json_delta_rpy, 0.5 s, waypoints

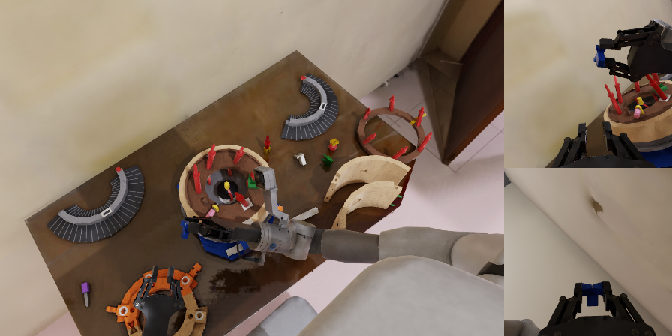R 375 -15 273, 50 68 54, 74 -1 -68, 25. L 363 75 199, 70 -69 20, -58 -71 -41, 22. Camera 130 48 901, 37 -31 -88, -65 -76 0

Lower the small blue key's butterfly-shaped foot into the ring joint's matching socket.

{"right": {"position": {"x": -0.5, "y": -0.8, "z": -2.3}, "rotation": {"roll": 0.1, "pitch": -0.5, "yaw": -0.5}, "grip": 0.18}, "left": {"position": {"x": -15.4, "y": -39.4, "z": 38.4}, "rotation": {"roll": -5.4, "pitch": -22.6, "yaw": -7.2}, "grip": 0.29}}
